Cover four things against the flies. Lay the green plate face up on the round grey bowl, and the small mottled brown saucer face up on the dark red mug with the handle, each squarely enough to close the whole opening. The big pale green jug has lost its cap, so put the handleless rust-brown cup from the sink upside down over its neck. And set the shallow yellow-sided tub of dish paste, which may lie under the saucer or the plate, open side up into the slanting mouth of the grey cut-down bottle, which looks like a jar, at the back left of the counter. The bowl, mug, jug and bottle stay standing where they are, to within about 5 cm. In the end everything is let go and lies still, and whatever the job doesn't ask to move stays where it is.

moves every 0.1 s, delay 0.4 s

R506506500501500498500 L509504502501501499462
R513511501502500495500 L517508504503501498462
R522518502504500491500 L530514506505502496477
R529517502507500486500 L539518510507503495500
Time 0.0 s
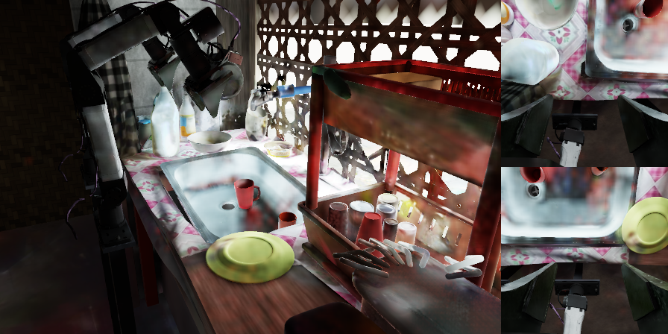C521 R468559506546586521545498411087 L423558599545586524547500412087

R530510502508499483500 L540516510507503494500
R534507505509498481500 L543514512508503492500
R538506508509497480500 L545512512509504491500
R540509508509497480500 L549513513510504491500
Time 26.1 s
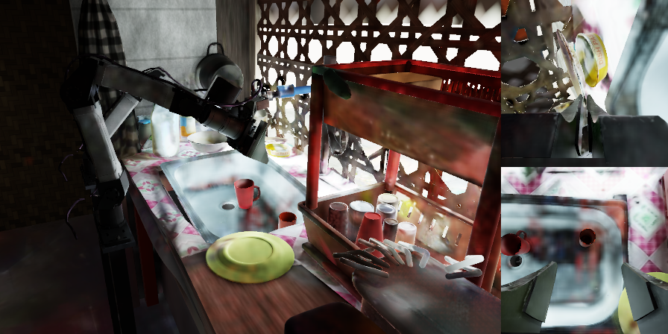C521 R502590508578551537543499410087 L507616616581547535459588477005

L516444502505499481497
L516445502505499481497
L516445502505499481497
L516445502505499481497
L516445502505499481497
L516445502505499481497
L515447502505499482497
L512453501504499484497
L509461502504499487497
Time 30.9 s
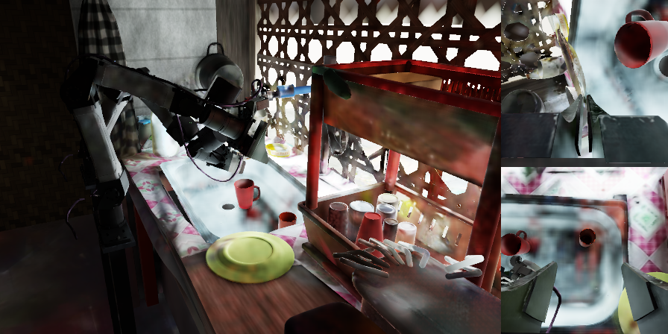C521 R502590508578551537543499410087 L479617566565543562471590467005

L494511499505496501497
L494509501505496501497
L493506502506496501497
L493504503506497500497
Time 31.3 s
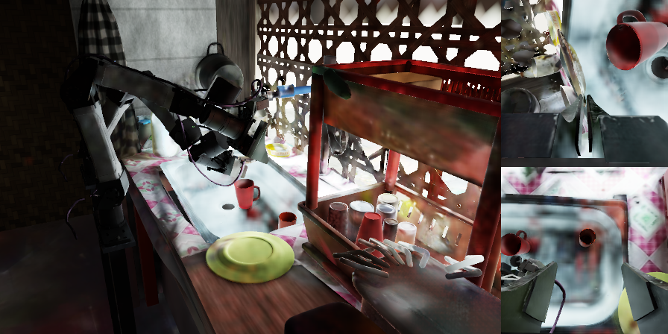C521 R502590508578551537543499410087 L479620565563544564472589465005

L493503503506497500497
L493504503506497500497
L493503503506497501497
L493504503506497501497
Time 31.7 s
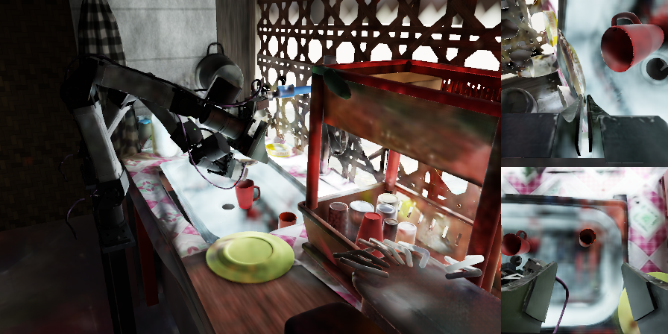C521 R502590508578551537543499410087 L479622564562545564472589464005

L493504503506497501497
L493503503506497500497
L494503503506497500497
L494503503506497501497
L494503503506497501497
L494503503506497501497
L493504503506497501497
L493504503506497501497
L494503503505498501497
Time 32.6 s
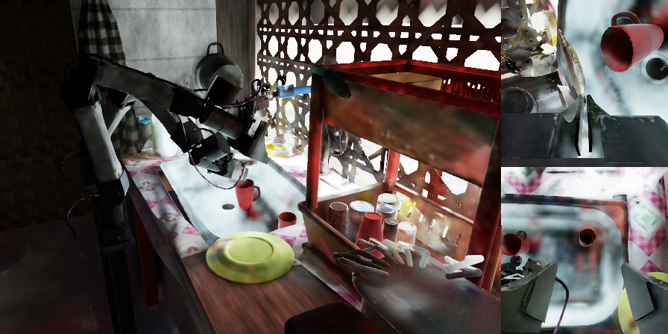C521 R502590508578551537543499410087 L479622564562545564472589464005

L495501503505498500497
L495501503504498500497
L495501503504498500497
L495501503504498500497
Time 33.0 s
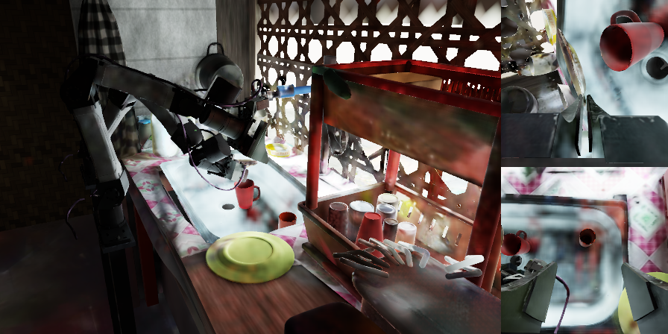C521 R502590508578551537543499410087 L479623564561545565472589465005

L495501503504498500497
L495501503504498500497
L495501503504498500497
L495501503504498500497
L496501502504499500497
L496503502503499501497
L497504502
L497504502
L498504501
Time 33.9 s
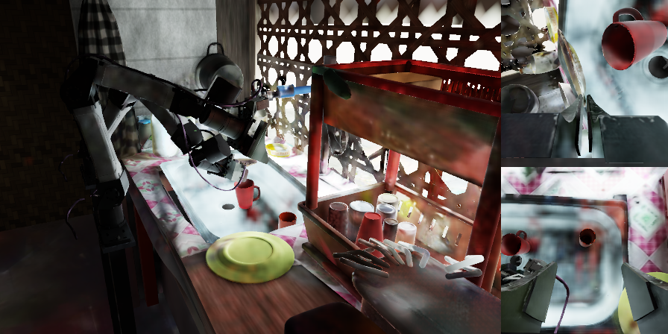C521 R502590508578551537543499410087 L478622565561543567473590467005

L498503501
L498503501
L498503501
L498503501
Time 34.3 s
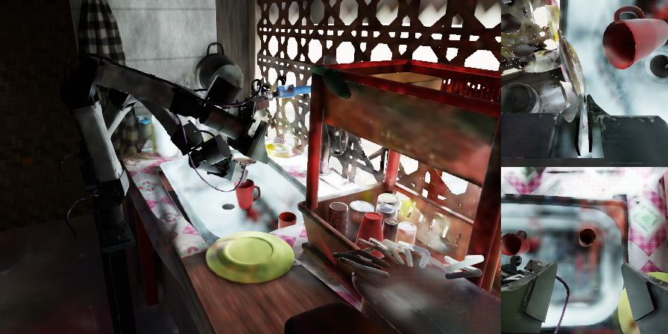C521 R502590508578551537543499410087 L478623565561542568473591468005

L500506500
L501510499503500501497
L505516497504500502497
L508519494505500502497
L513519492505500501497
L513518492506501500497
L509511494504501500497
L508509495503501500497
L510505495
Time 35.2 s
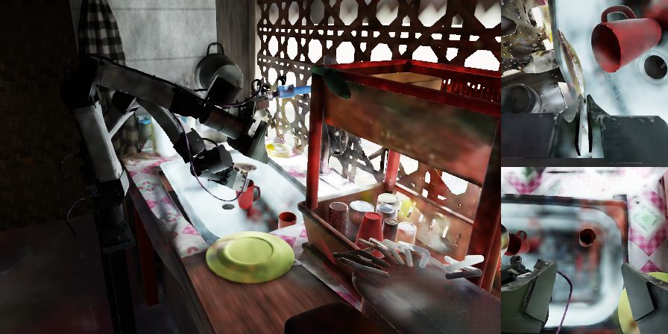C521 R502590508578551537543499410087 L479629564559541570471591471005

L511505495502500498497
L508507496
L506508497
L505507497
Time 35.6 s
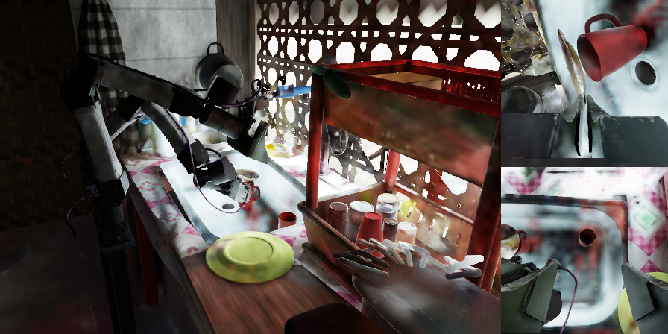C521 R502590508578551537543499410087 L480635563558540571469591475005

L506504497
L506505497
L506507497
L505507497
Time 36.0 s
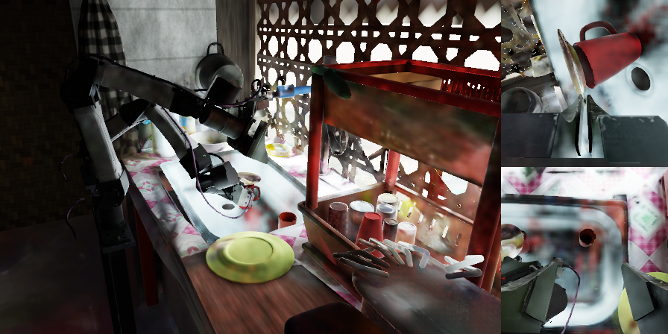C521 R502590508578551537543499410087 L482638562558539572469592476005

L505506497
L504506497
L504506497
L505506497
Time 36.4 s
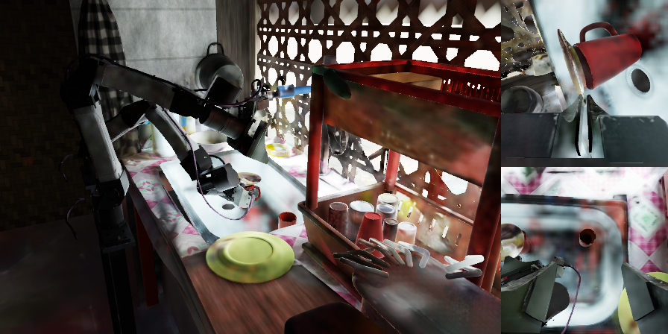C521 R502590508578551537543499410087 L482638562558537573470593477005

L504506497
L504506497
L504506497
L504506497
L504505497
L504506497
L504506497
L505505497
L504506497
L504506497
L504506497
L504505497
L504506497
L504505497
L504505497
L504505497498502500497
L504505497498502500497
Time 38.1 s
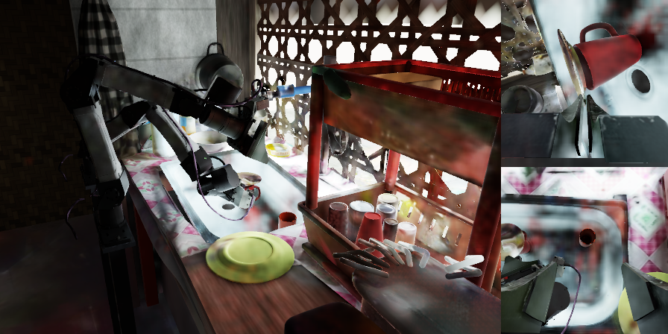C521 R502590508578551537543499410087 L483638562558536573470593478005

L504505497498502500497
L503505497
L503505498
L502507497
L501509496
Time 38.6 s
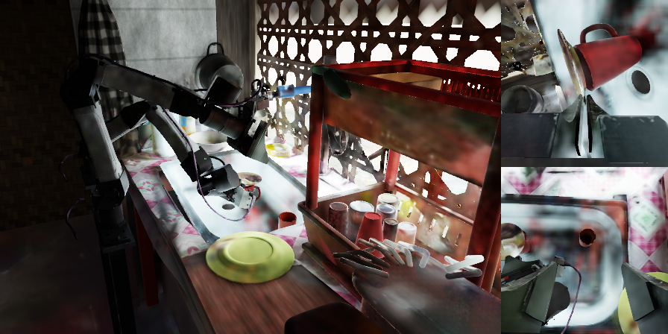C521 R502590508578551537543499410087 L483638562558536573471593478005

L500511496
L500512496
L500512496498502501497
L500511496498502502497
